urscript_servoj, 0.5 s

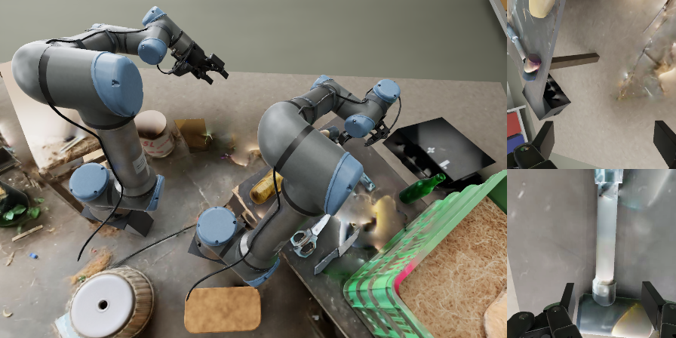R joints -113 -113 -98 -59 90 104, 508 -551 95, 0 0 -100, -80 60 0, 61. L joints -77 -102 -113 -67 44 198, 536 -11 159, 3 -73 -68, 3 68 -73, 87. Camera -167 -275 1086, 39 3 -92, 31 -95 10
servoj([-1.9645, -1.9712, -1.7040, -1.0334, 1.5694, 1.8086]) # right
rq_move(79) # right
servoj([-1.3500, -1.7812, -1.9636, -1.1689, 0.7665, 3.4621]) # left
rq_move(1) # left

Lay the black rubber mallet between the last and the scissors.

servoj([-1.9636, -2.0714, -1.7798, -0.8581, 1.5689, 1.8362]) # right
rq_move(77) # right
rq_move(0) # left
